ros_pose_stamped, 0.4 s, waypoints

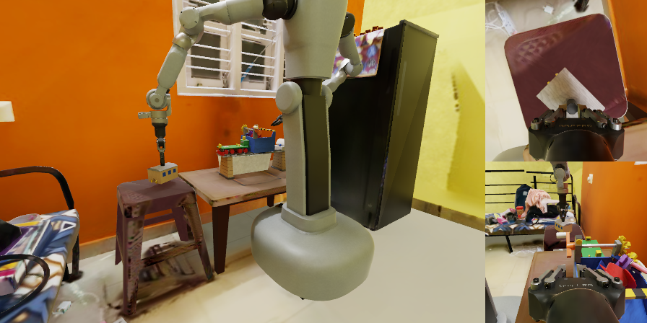R 286 -49 326, 4 91 -42, 100 -5 -1, 20. L 295 636 174, 0 1 -100, 98 -22 0, 20. Camera -814 885 450, 81 -53 -25, -54 -84 1
right_pose: {position: {x: 0.2862, y: -0.0488, z: 0.3261}, orientation: {x: -0.610, y: -0.580, z: -0.388, w: 0.376}}
right_gripper: {position: 0.0199}
left_pose: {position: {x: 0.2948, y: 0.6357, z: 0.1738}, orientation: {x: -0.781, y: -0.625, z: -0.003, w: 0.001}}
left_gripper: {position: 0.0200}

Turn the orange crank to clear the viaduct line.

right_pose: {position: {x: 0.2864, y: -0.0488, z: 0.3261}, orientation: {x: -0.610, y: -0.580, z: -0.388, w: 0.375}}
right_gripper: {position: 0.0204}
left_pose: {position: {x: 0.2926, y: 0.6350, z: 0.1866}, orientation: {x: -0.780, y: -0.626, z: -0.002, w: 0.002}}
left_gripper: {position: 0.0000}
